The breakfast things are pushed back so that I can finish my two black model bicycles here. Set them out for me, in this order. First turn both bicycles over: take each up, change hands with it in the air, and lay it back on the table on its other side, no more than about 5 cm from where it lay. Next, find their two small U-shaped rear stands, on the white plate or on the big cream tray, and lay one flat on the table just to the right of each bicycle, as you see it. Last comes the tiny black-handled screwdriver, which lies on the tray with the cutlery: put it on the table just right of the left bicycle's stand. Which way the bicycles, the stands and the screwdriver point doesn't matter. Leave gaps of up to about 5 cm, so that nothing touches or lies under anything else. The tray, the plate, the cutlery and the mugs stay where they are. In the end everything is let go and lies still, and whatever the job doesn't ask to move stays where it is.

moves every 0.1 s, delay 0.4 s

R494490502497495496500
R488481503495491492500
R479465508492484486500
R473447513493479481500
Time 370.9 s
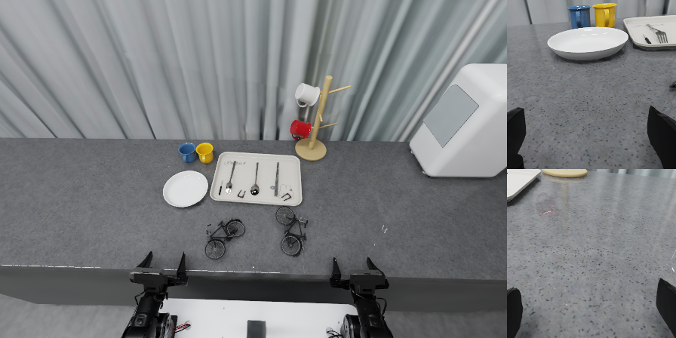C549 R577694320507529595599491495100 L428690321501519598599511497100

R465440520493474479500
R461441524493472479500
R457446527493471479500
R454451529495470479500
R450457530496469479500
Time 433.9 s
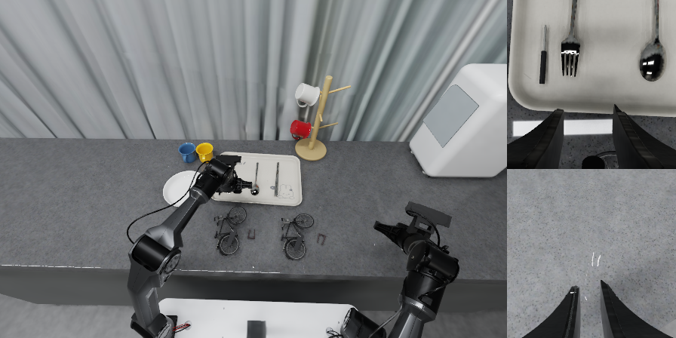C549 R603655327534569564588501453014 L475679380503592538600499494040

L498495507503501496500
L505491503503501496500
L507490502503501496500
L507490502503501496500
L507491501503500496500
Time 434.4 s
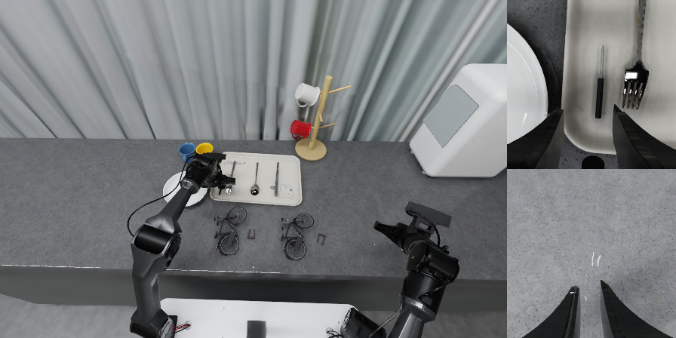C549 R603655327534569564588501453014 L460688389499594533600503495041

L506492501503500496500
L504493501502500497500
L502494500
L500495499
L499496500
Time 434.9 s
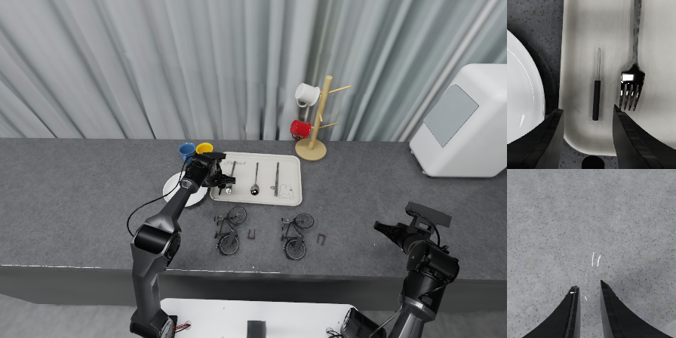C549 R603655327534569564588501453014 L461687390501594534600501494041

L499498500
hold
hold
hold
L501508501500500500495
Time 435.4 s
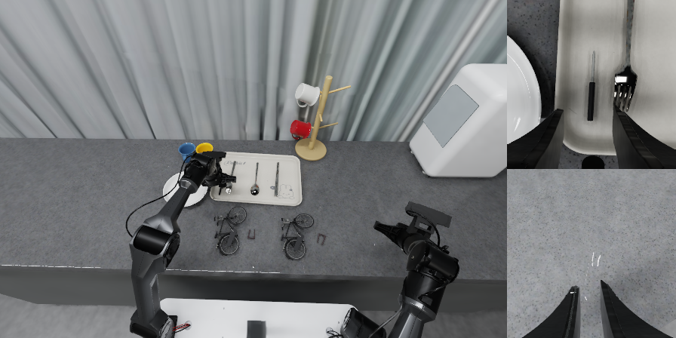C549 R603655327534569564588501453014 L462686390503594535600499494041

L501515503500500500495
L502524504500500500492
L502531504500500501492
L502532504499500501492
L502531504499500501492
L502527503498500501493
L502525502
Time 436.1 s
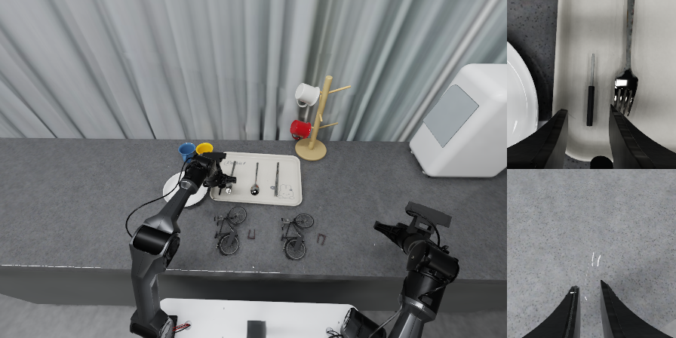C549 R603655327534569564588501453014 L462688391504593536600498493033

L502521501
L501519501
L501516500
L501514499
L501512498498500501495
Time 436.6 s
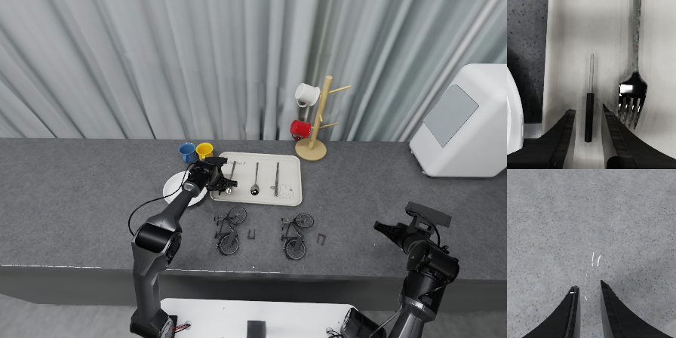C549 R603655327534569564588501453014 L463696392505593537600498493022

L501511498498500501495
L501511498498500501492
L501511498498500501492
L501509499499500501494
L500506499499500501495
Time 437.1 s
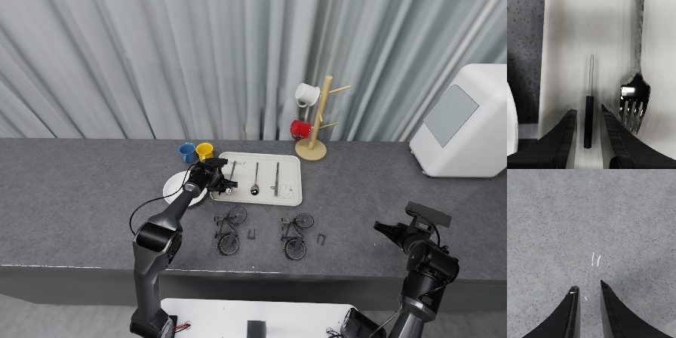C549 R603655327534569564588501453014 L463697393505593537600498493019

L500503500500500501495
L500500500500500501495
L500500500500500500495
hold
hold
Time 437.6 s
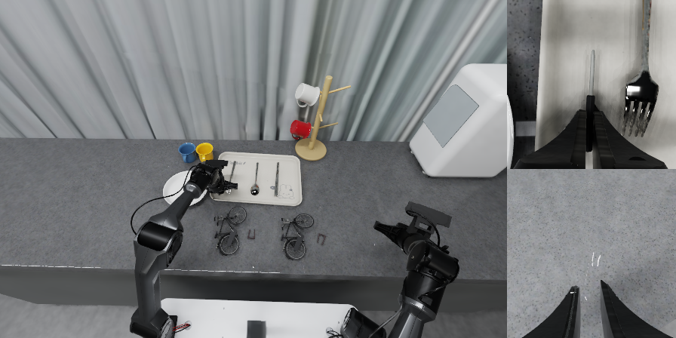C549 R603655327534569564588501453014 L463700393504593535600498494006

L500500500500500500506
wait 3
L500488499
L500476498
L514460493501500499500
L527449487503500499500
L547447477505499497500
L560448471508499495500
L565456463508498494500
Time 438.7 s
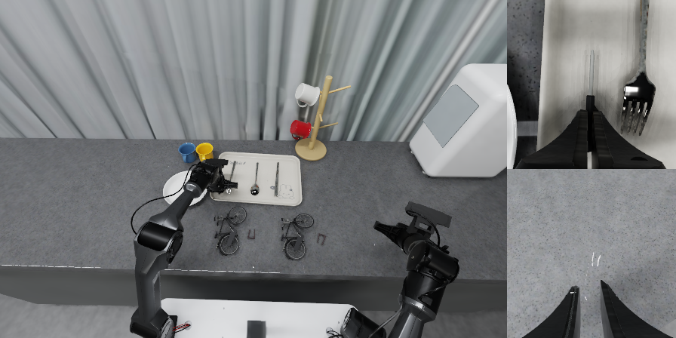C549 R603655327534569564588501453014 L463697393503593535600499494005

L565464458507497494500
L558478450504497495500
L552491443501497497500
L539509436498497501500
L530521433496496504500
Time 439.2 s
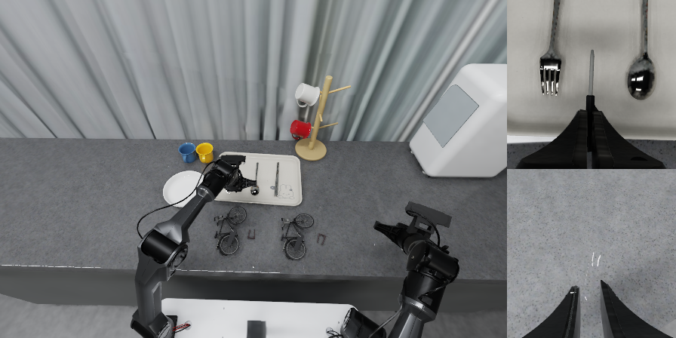C549 R603655327534569564588501453014 L485682382508591541600494493006

L518529436496496506500
L509532441497496507500
L501532458499497507500
L497530474501498506500
L496525490502498504500
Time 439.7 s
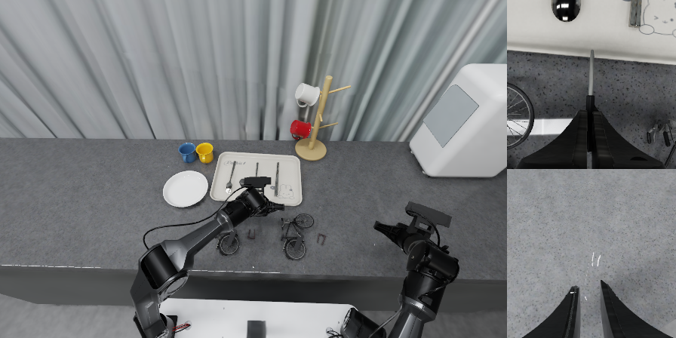C549 R603655327534569564588501453014 L505683356509591540600492495006

L495521498503499503500
L494516502503499502500
L493514503502500503500
L493508503501500503500
L494504503501500503500
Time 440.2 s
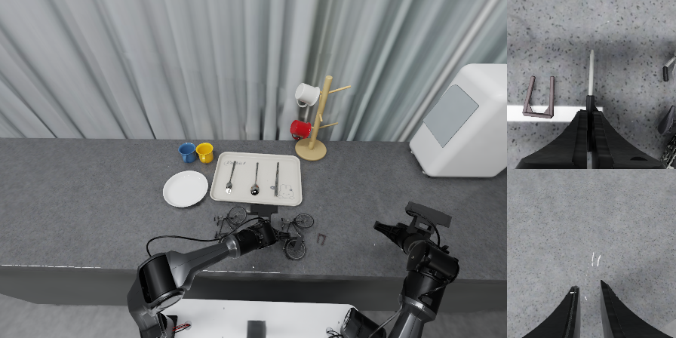C549 R603655327534569564588501453014 L507696340503592538600497497006

L493502503501499504500
L493502502501499504500
L493502502501499504514
L492502503501499504512
L493502502501499504507
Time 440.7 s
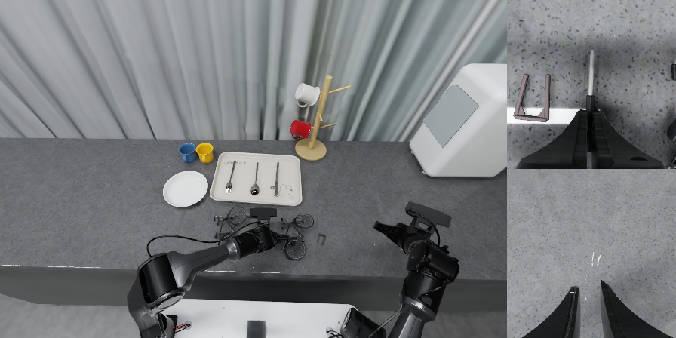C549 R603655327534569564588501453014 L507699340505592539600496497006

L494503501500499503500
L495503500
L496503500
L498502499
hold
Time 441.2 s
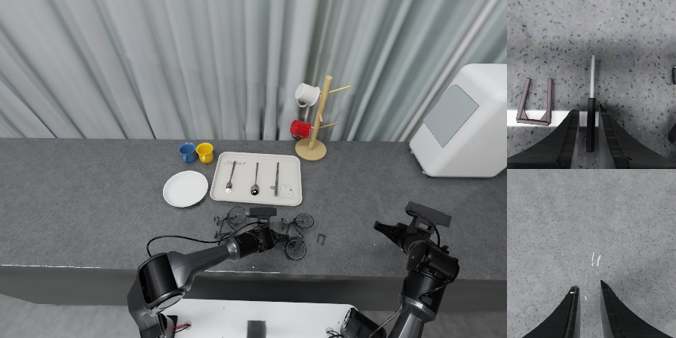C549 R603655327534569564588501453014 L507699341504591540600497497017

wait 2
L501490500
L501478500
L493461502
L486449504500502498500
L467444508500504495500
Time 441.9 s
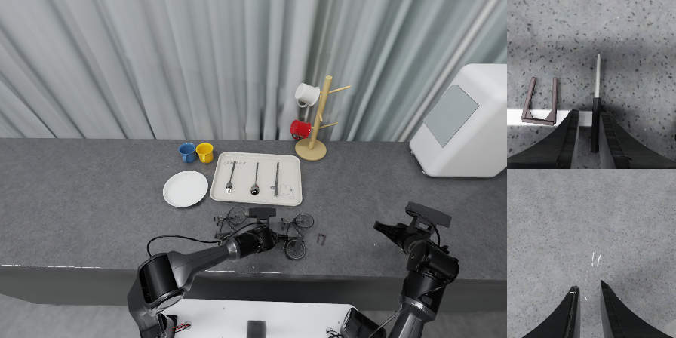C549 R603655327534569564588501453014 L506700341502592540600499498017

L451444512500505493500
L439450511501506493500
L435457508503507493500
L434464502505508494500
L436465499508509493500
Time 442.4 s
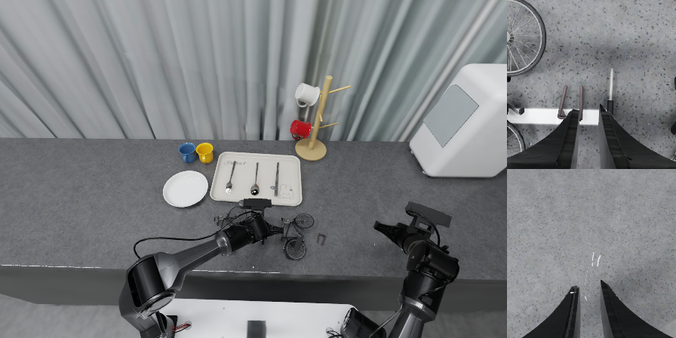C549 R603655327534569564588501453014 L499686343502592539600499497017

L440465495513509493500
L442465493517509494500
L445467488522508496500
L447467485525507498500
L458471486525506501500
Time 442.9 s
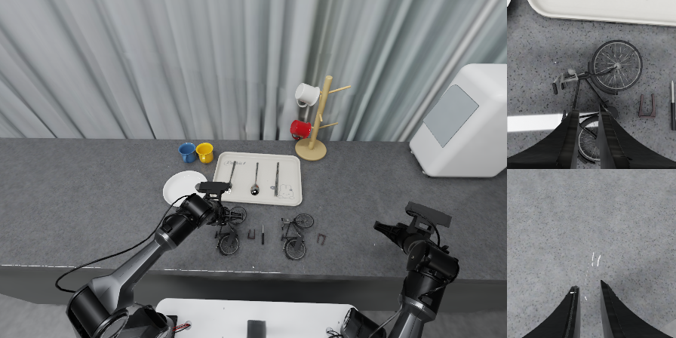C549 R603655327534569564588501453014 L468670345510590542599493490017

L467474489525505503500
L485481499518503501500
L498486508512502498500
L506489515507501496500
L508490517506501495500
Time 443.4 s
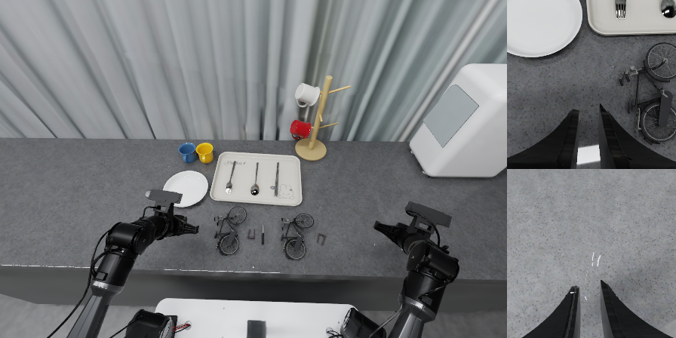C549 R603655327534569564588501453014 L442659336514578561598498481017

L508490517506501495500
L508490517506501495500
L507491516505501495500
L504492512504500497500
L502495508503500498500
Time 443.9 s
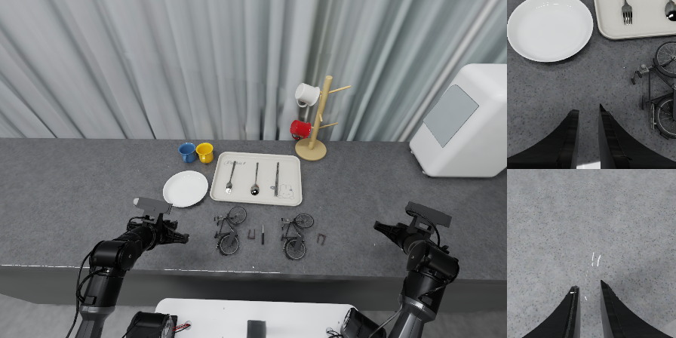C549 R603655327534569564588501453014 L438657333513573567598503479017

L501496505
L501497502
hold
hold
hold
